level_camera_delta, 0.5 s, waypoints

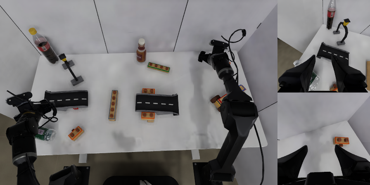R 393 771 572, 22 76 61, 95 -2 -32, 85. L -415 670 266, -29 68 67, 91 -1 41, 47. Camera 852, 0 90 43, 100 0 0

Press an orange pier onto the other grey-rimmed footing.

R573513489509507499501 L500500500500500500501
